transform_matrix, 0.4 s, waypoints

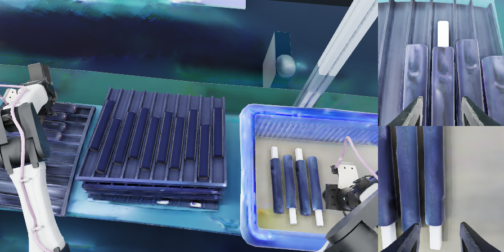R 289 -459 143, 32 2 -95, 4 -100 -1, 37. L 475 527 103, 1 63 -78, 100 -4 -2, 34. Camera 8 -46 1051, 46 3 -89, 10 -100 2
right matrix: 0.947 0.037 0.319 0.289 0.031 -0.999 0.022 -0.459 0.320 -0.011 -0.947 0.143; gripper: 0.037
left matrix: 0.040 0.999 0.011 0.475 0.777 -0.039 0.628 0.527 0.628 -0.017 -0.778 0.103; gripper: 0.034

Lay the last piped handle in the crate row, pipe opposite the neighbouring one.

right matrix: 0.947 0.038 0.320 0.288 0.033 -0.999 0.022 -0.459 0.320 -0.011 -0.947 0.142; gripper: 0.036
left matrix: 0.038 0.999 0.015 0.476 0.776 -0.039 0.630 0.527 0.630 -0.013 -0.777 0.047; gripper: 0.035
